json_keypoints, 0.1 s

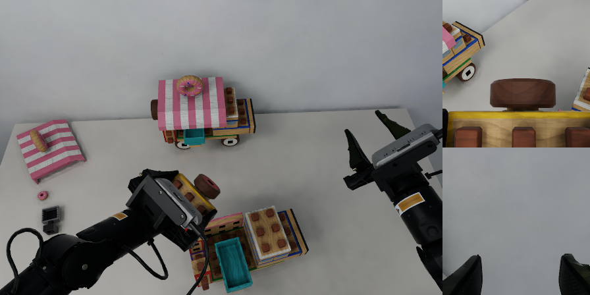R 330 -242 347, 98 20 -7, 19 -74 65, 50. L 259 57 263, 59 -64 -49, -75 -65 -7, 95. Camera 14 15 800, 54 -3 -84, -5 -100 0
{"right": {"points": [212.4, -266.2, 355.4, 322.9, -216.6, 324.8, 336.4, -268.0, 370.2]}, "left": {"points": [188.1, 133.6, 322.3, 216.1, 19.7, 259.7, 302.7, 94.6, 267.2]}}

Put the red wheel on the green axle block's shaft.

{"right": {"points": [209.1, -262.5, 348.2, 316.9, -206.7, 318.9, 332.7, -255.9, 364.6]}, "left": {"points": [196.3, 130.8, 338.5, 238.5, 24.6, 286.2, 290.6, 76.5, 275.6]}}
